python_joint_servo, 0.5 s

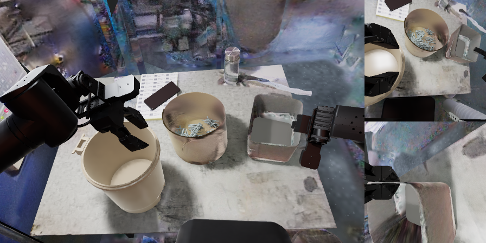R joints -60 -54 57 -90 57 -38 67, 606 -287 127, 58 -10 -81, 24 97 6, 3. L joints 47 111 74 -120 47 57 -67, 425 214 333, 18 -36 -92, -98 -14 -14, 55. Camera 11 14 939, 60 12 -79, 7 -99 -10
right.servo_j([-1.043, -0.947, 0.986, -1.577, 1.000, -0.655, 1.168])
right.gripper.move(0.003)
left.servo_j([0.821, 1.944, 1.290, -2.101, 0.817, 0.995, -1.166])
left.gripper.move(0.055)

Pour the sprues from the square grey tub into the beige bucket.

right.servo_j([-1.019, -0.938, 0.997, -1.567, 1.034, -0.634, 1.136])
right.gripper.move(0.000)
left.gripper.move(0.056)
